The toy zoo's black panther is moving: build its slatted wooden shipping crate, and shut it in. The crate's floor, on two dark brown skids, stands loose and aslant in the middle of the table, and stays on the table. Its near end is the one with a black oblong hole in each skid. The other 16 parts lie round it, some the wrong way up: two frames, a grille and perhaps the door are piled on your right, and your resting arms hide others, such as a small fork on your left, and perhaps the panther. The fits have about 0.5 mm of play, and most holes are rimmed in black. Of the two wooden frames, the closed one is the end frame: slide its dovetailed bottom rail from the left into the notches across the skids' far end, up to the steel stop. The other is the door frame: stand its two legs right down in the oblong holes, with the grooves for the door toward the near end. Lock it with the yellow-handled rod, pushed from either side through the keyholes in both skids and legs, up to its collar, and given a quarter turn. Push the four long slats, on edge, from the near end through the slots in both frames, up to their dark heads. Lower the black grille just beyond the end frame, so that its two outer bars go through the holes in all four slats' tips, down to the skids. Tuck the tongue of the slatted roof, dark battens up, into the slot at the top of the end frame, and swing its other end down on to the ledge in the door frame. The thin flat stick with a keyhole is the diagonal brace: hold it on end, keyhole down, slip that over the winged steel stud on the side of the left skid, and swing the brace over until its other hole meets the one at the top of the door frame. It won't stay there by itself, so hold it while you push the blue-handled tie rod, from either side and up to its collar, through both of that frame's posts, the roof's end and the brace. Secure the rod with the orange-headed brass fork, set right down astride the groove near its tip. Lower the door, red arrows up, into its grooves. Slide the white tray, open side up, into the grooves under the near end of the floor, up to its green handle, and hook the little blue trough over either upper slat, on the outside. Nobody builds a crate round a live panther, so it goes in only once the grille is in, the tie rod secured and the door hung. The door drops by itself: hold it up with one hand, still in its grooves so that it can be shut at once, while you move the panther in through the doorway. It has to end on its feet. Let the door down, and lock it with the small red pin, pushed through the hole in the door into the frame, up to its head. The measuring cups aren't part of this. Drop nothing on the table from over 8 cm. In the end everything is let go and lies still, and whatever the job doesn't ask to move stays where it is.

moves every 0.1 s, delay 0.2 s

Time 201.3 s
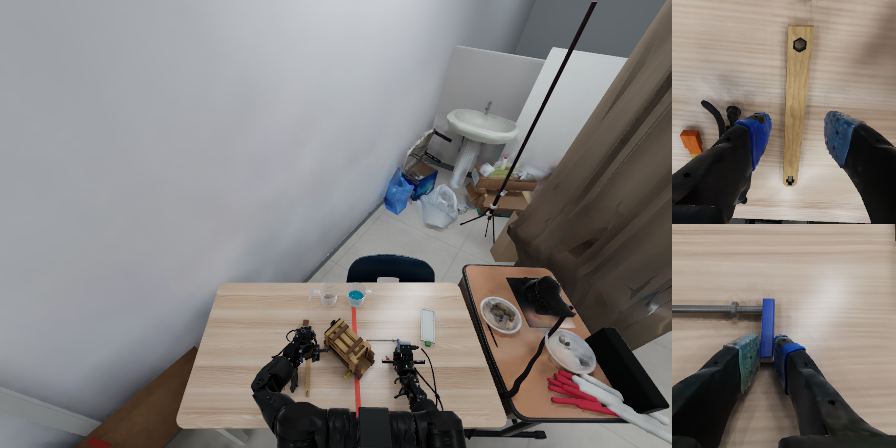C545 R570804371502551586600498499008e574742286 L474798351500600499600500506034e454727306

hold
L499506501
L499510502
L499511501
L499509499
L499506498
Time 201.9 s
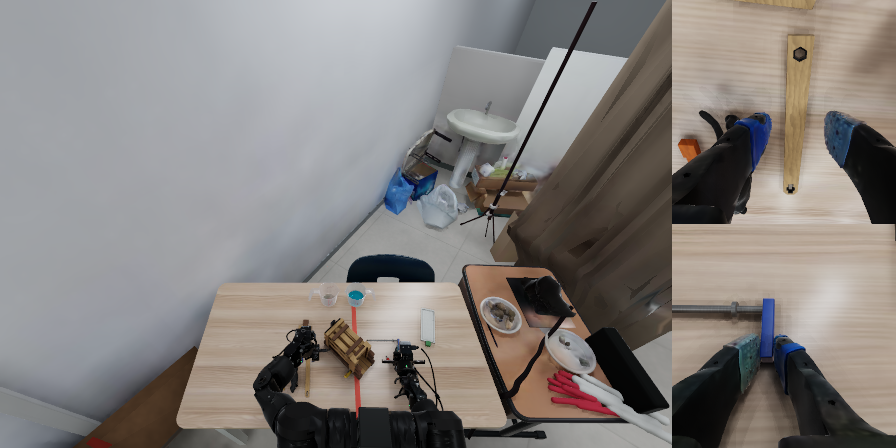C545 R570804371502551586600498499008e574742286 L474801352500600499600500506034e455727307

L500506499
L500507499
L500508498
L500508498
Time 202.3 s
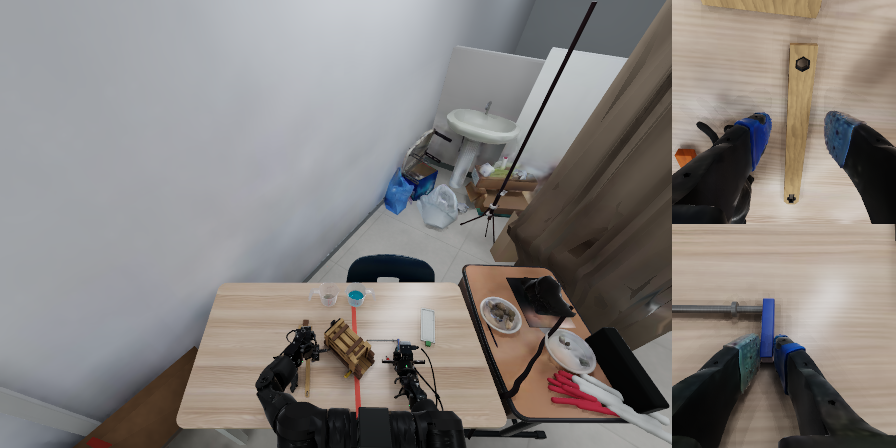C545 R570804371502551586600498499008e574742286 L473803352500600500600500506034e457728307

L500506497500500501466
L500504497500500501466
L500503496499500500481
L500503496499500500486
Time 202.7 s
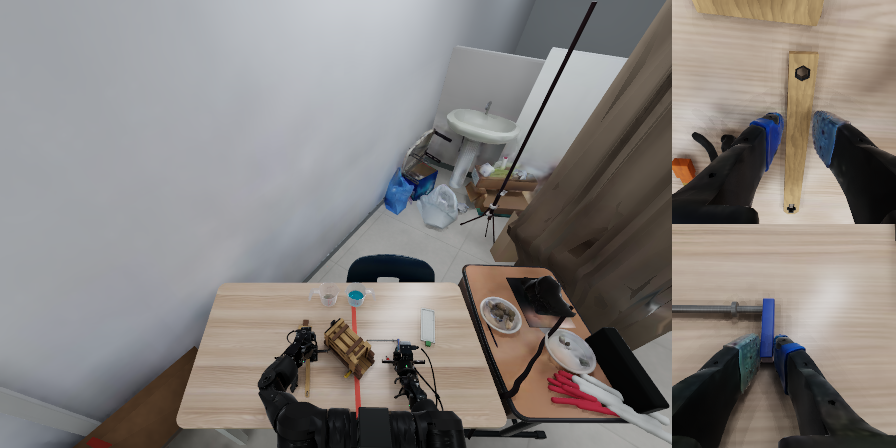C545 R570804371502551586600498499008e574742286 L473804353499600500600501506015e458729307

L501502496499500500486
L501502496499500500486
L500503496
L500502497
L500502497
L500502497
L500502497
L500502497
L500502497
L500502497
L500502497499500500514
L500502497499500500509
L499502497499500500506
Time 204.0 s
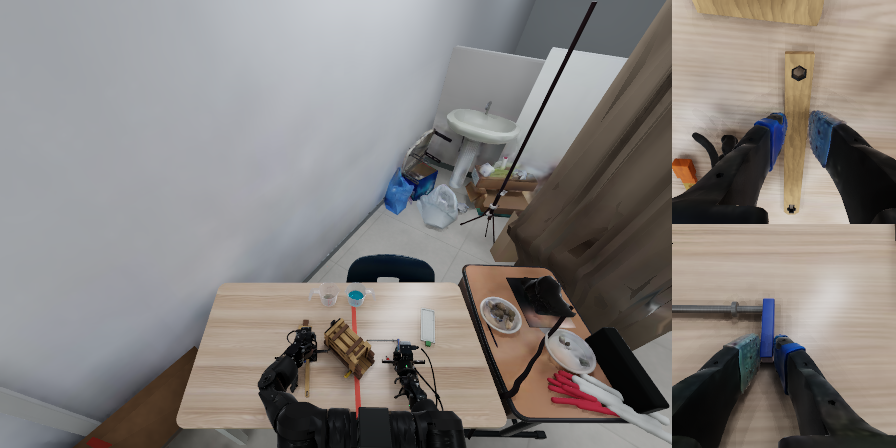C545 R570804371502551586600498499008e574742286 L473804353499600501600501506016e458729307

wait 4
L499500501
hold
hold
L499500500500500500476
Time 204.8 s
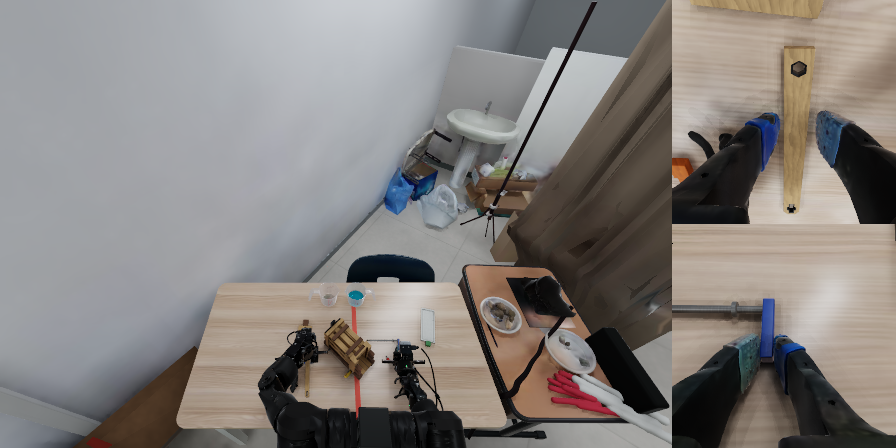C545 R570804371502551586600498499008e574742286 L473805352499600500600501506023e458729307

L500500500500500500476
L501500500500500500485
L501500500500500500485
L501500500500500500485
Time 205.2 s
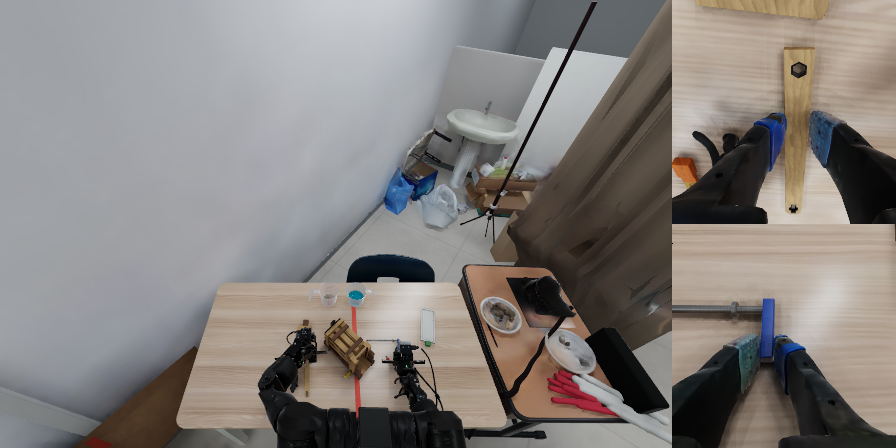C545 R570804371502551586600498499008e575742285 L473805352499600500600501505015e456728306

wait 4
R499487501499499500493 L502485501502501499490
R499474502 L503470501504502498490
R497462512497487498493 L504461504516507495490
R495460520493476498493 L506459506526511491490
R498458527493472496493 L509462503529513489490
R496460529494471496493 L510465504530513489490
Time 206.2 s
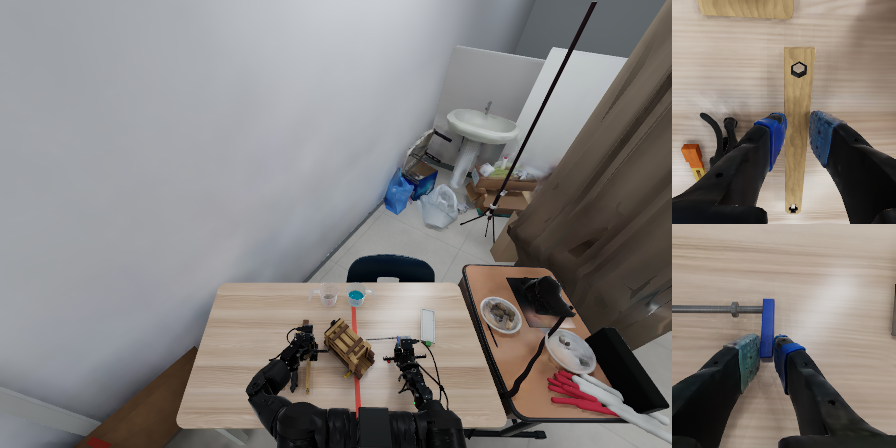C545 R569794373488559580599497517008e582739285 L476792353507598519600494496015e448725299

R495467526493472496493 L510469503531514489490
R498472524492474496493 L509472503530514490490
R497476519492477496493 L508477502529513490490e490492473
R496479516493480496493 L507480503530513490490e496497478
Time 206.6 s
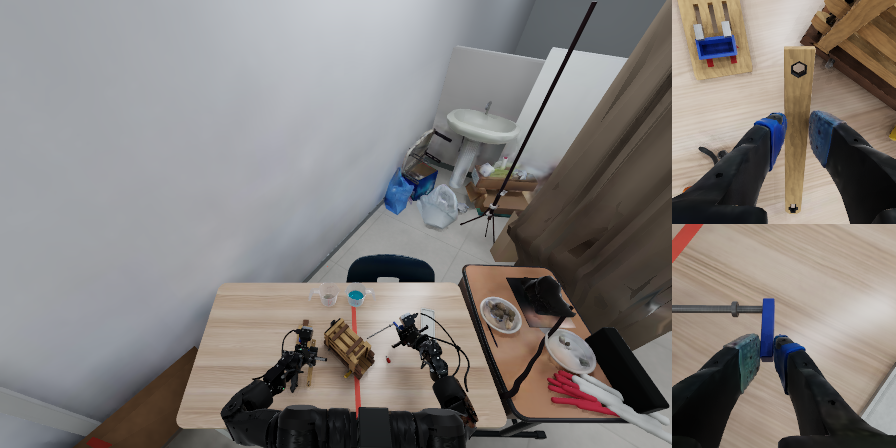C545 R565781383460568562583497556008e589731298 L481780355530578555594484471015e438720286

R491491504496488498493 L506486502529512491490
R486501494499495499493 L504490502529512492490
R490507490e507499495 L505494502528512491490
R495503495e508495499 L507499502526511491490
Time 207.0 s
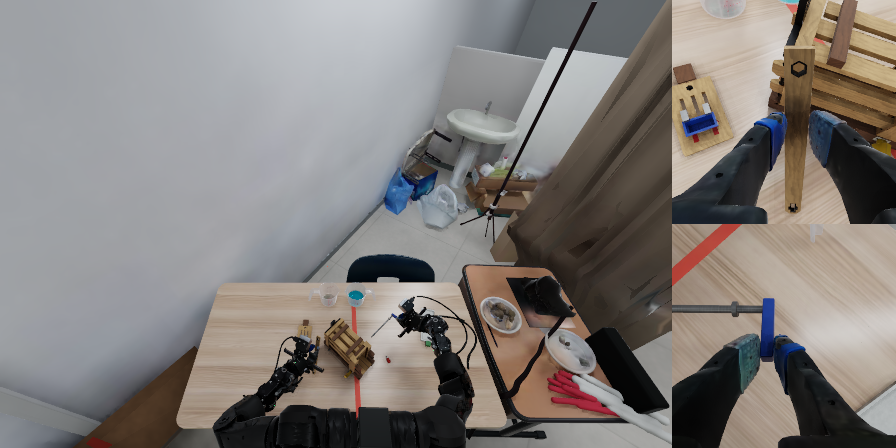C545 R564776386453573550572498570008e589725308 L485772357552541575584490447015e438721280

R502500499 L507502505523510492490
R501496503 L508501509522509493490
R499498501 L509505515514505496490
R500498501 L511511518505501499490
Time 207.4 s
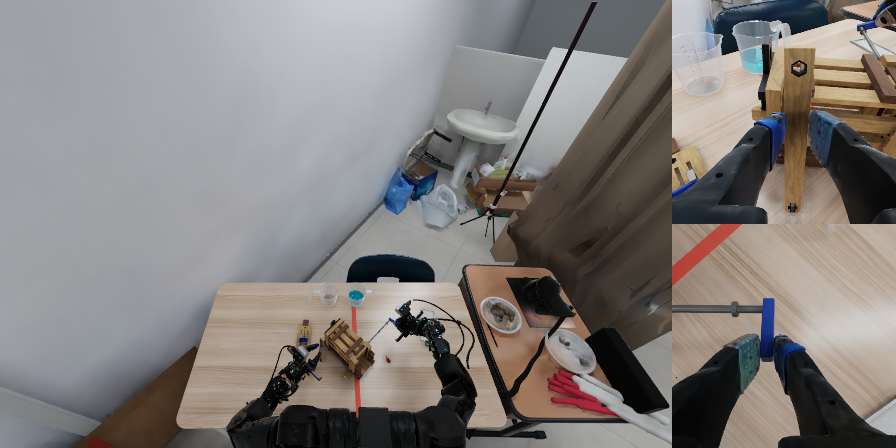C545 R562778384453574548571499571008e590725307 L490771358568505573573501432015e445729282

Re505494502 L507505512
Re504495502 L502500505
L499498502
L498498502
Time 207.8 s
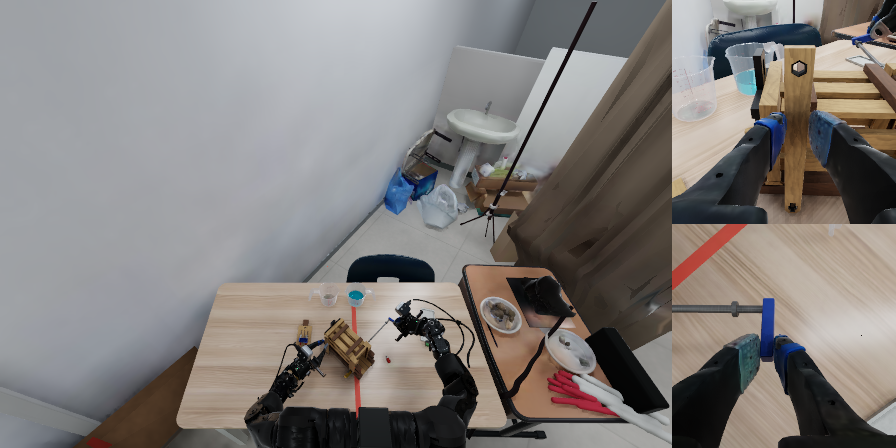C545 R562777384452573549571499571008e591724307 L493774362568501573573502432015e452734288

L498498502
L498499502
L498499502
L499499502
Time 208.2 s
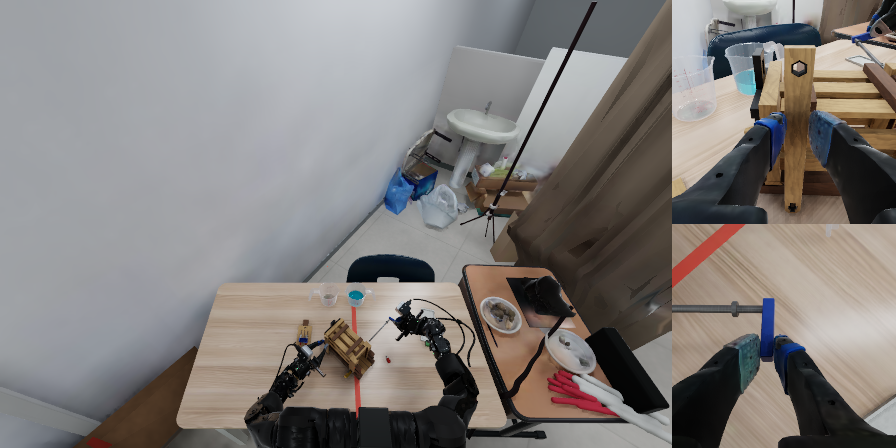C545 R562777384453573549571498571008e591723307 L493774362569501573573502431015e452734288

hold
hold
hold
L500500501
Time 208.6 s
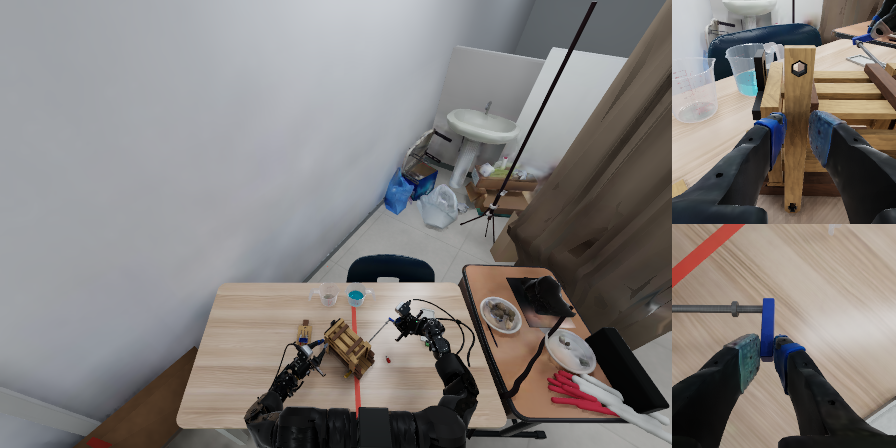C545 R562777384452573549571499571008e591723307 L493774362569501573573503431015e451734288

L501499502499500500490
hold
hold
hold
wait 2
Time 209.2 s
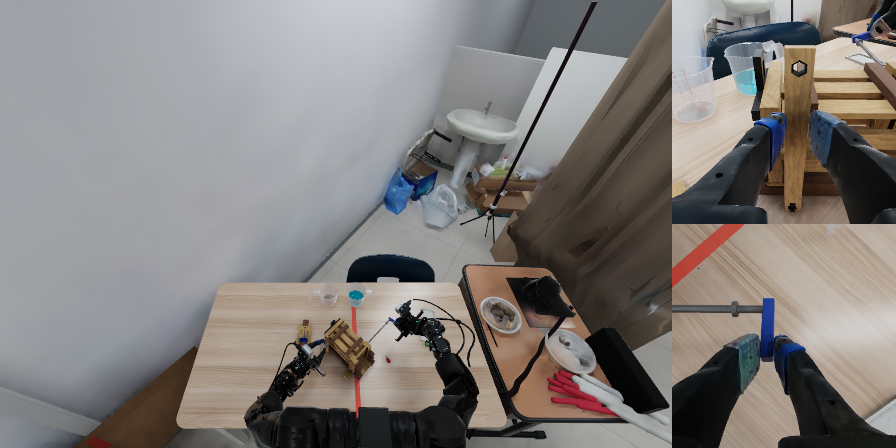C545 R562777384452573549571499571008e591723307 L494774363569502572572503431015e451734288

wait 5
L501500501
L502500502
L502500502
L503500502
L503500502
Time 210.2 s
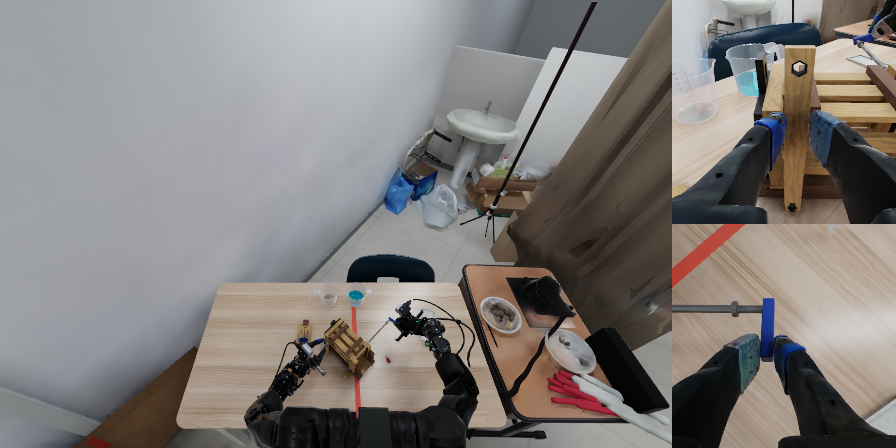C545 R562777384452573549571499571008e591723307 L493774363569501573572503431015e451734288

L503500502
L503500502
L504500502
L505500503
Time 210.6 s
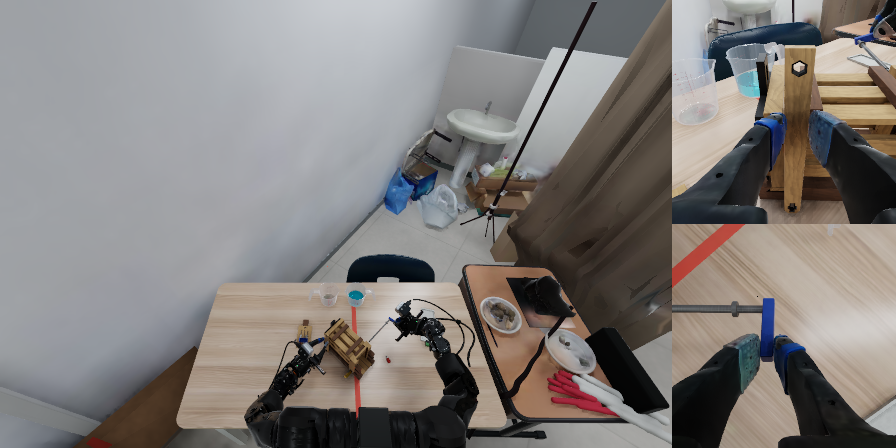C545 R562777384452573549571499571008e591723307 L494774364569502573572503431015e452734289

L504500503
L505500503
L506500504
L505500503
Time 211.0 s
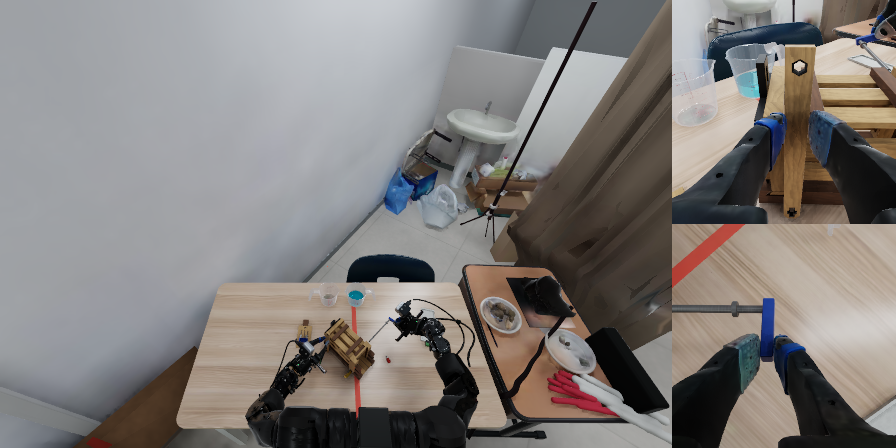C545 R562777384452573549571499571008e591723307 L494774365569502573573503431015e452734289

L504500501
L503500500
L503500500
L503501499
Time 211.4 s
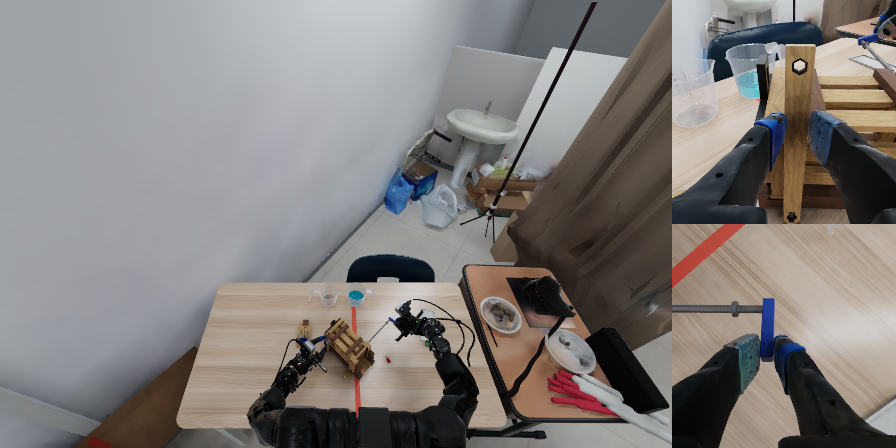C545 R562777384452573549571499571008e591723307 L495774366568502573573502431015e453735290

L503500499
L502500500
hold
L500500498500500499490
L499500497501500498490
L498500496501500498490
L497502496501500498490
L496502496501500498490
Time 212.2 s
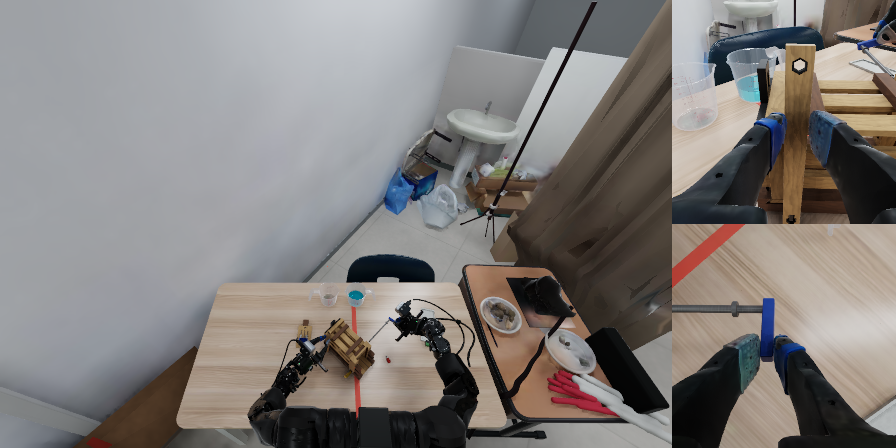C545 R562777384452573549571499571008e591723307 L495773366568500573573502432015e453735290

L497502495501501498490
L497503495
L496504495500500499490
L496502496501500498490
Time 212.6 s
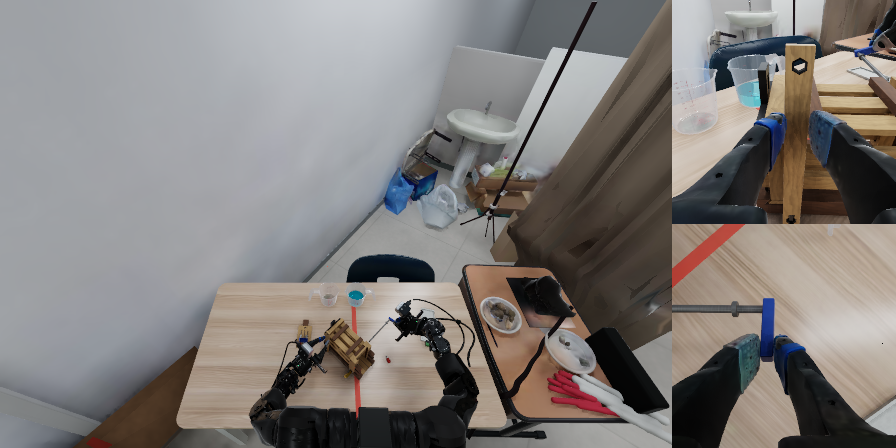C545 R562777384452573549571499571008e591723307 L494773365569496573573501431015e454735290

L497504495
L498504497
L498503498
L499502498
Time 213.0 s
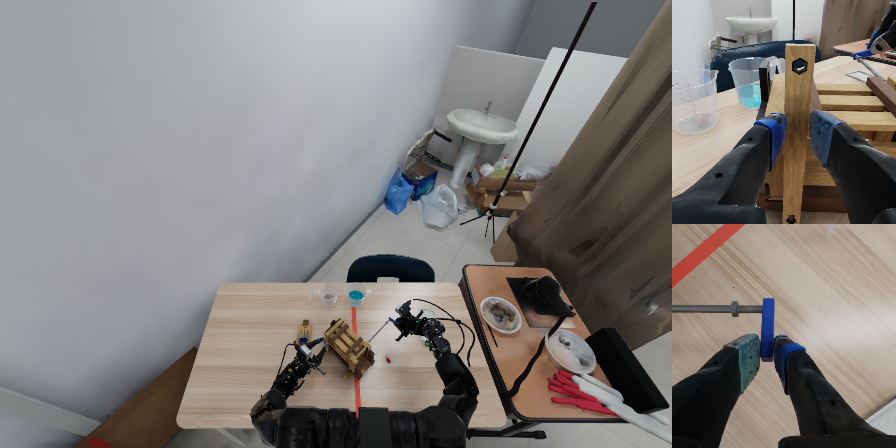C545 R562777384452573549571499571008e591723307 L493773364568493573573501432015e455736290

L500502498
L499502498
L499503498
L499502499
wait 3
L500501499501500499490
hold
L502501499501500499490
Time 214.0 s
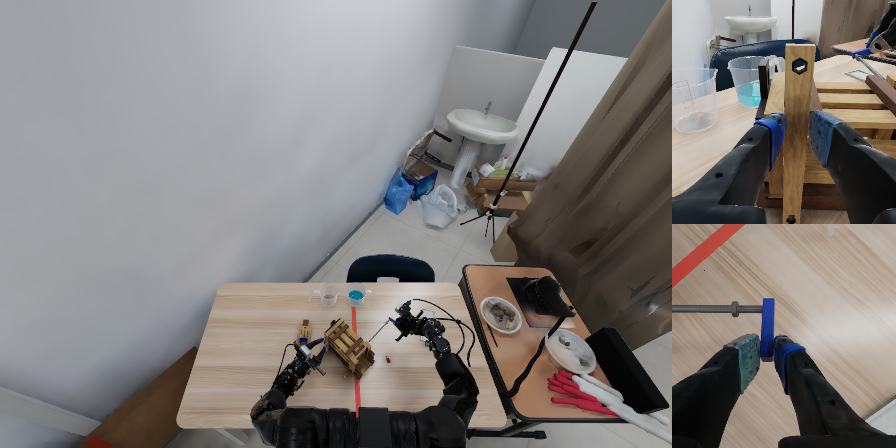C545 R562777384452573549571499571008e591723307 L493774363568493573573501431015e455736290

L502499500
hold
hold
L500498501
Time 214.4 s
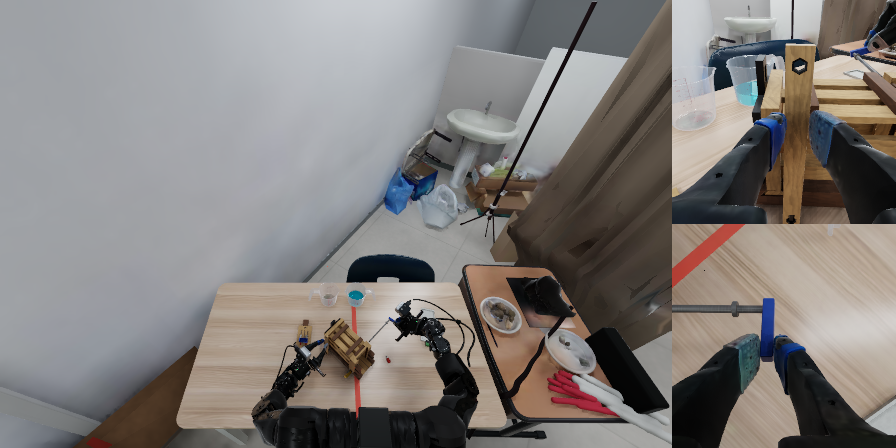C545 R562777384452573549571499571008e591723307 L493774363569493572573500431015e456736290

hold
hold
hold
hold
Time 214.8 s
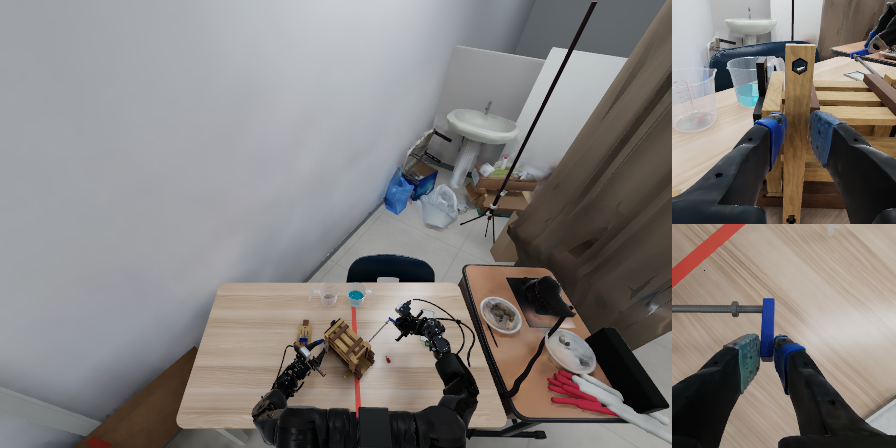C545 R562777384452573549571499571008e591723307 L493774363568492572573501431015e456736291

L502500502501500499490
L504500503
L503500503
L501500503
L501500503
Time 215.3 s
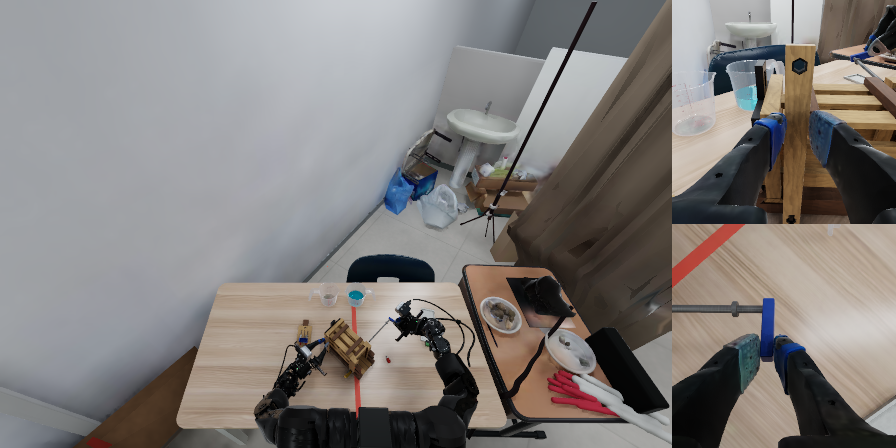C545 R562777384452573549571499571008e591723307 L494774364568490572573501431015e457737292

L503500502
L503500502
L503500502
L503500504
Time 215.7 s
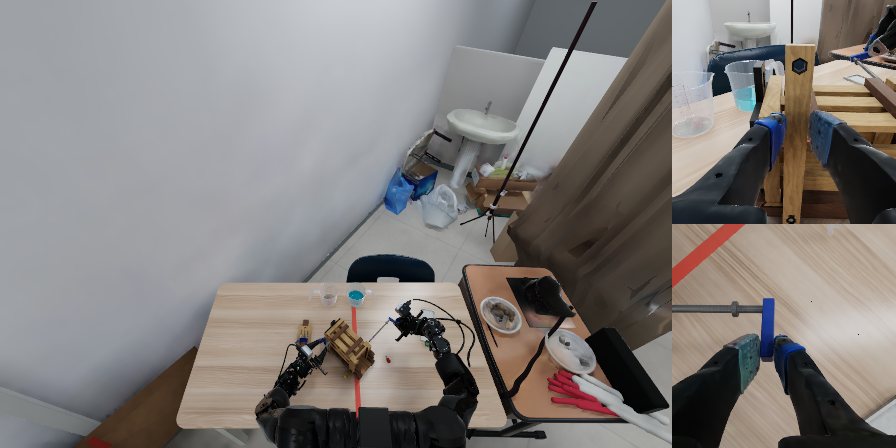C545 R562777384452573549571499571008e591723307 L495774364568490572573501431015e458737292

L504500505
L502500503
hold
hold
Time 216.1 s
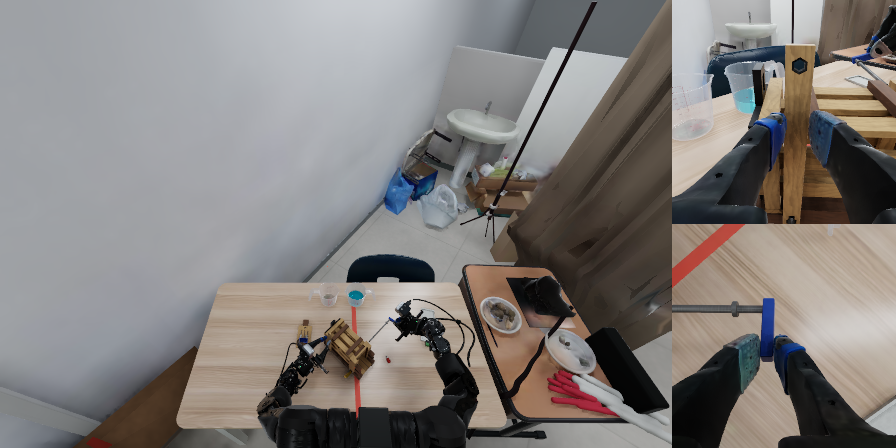C545 R562777384452573549571499571008e591723307 L496774365568490572573501431015e459737293

hold
L502500498503500502490
L504501494506500504490
L506501492507500506490
L506501492507500506490
L505502491507500505490
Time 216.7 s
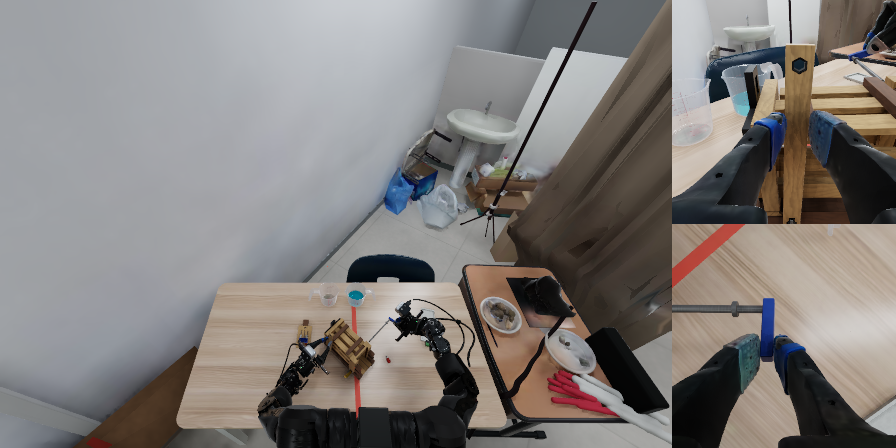C545 R562777384452573549571499571008e591723307 L498774364570489571572509431015e459737293

L505502491508500505490
L504502491508499505490
L505503492507499506490
L505503492507500506490
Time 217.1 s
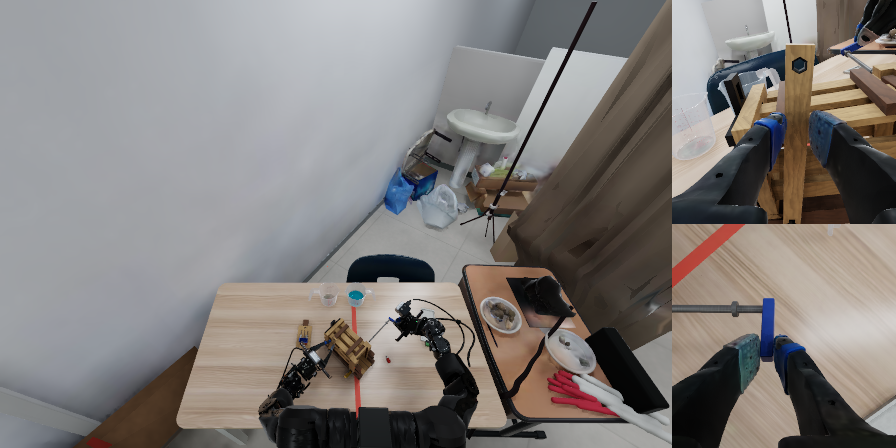C545 R562777384452573549571499571008e591723307 L500774361571487569570522432015e460738292

L504504492507500506490
L504504492507500505490
L504504492507499506490
L505505492507499506490
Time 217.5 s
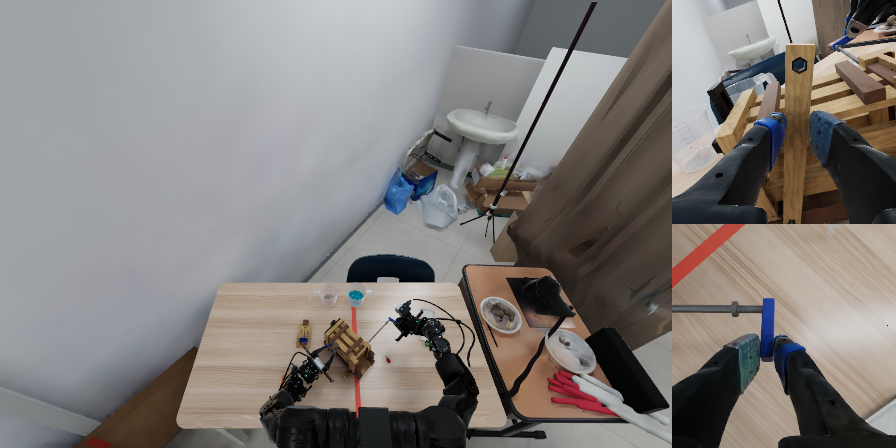C545 R562777384452573549571499571008e591723307 L503775358573486567567535435015e460738292

L504505492507500506490
L504506493507500506490
L504506493507499507490
L505507493506499507490
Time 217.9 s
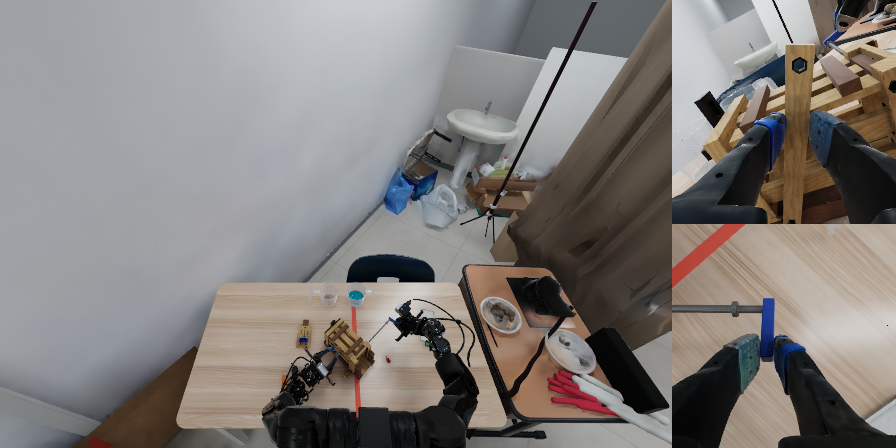C545 R562777384452573549571499571008e591723307 L505777356574486566564547439015e462739291

L504506494506499507490
L504506494507499507490
L504506494507499507490
L504507494506499507490
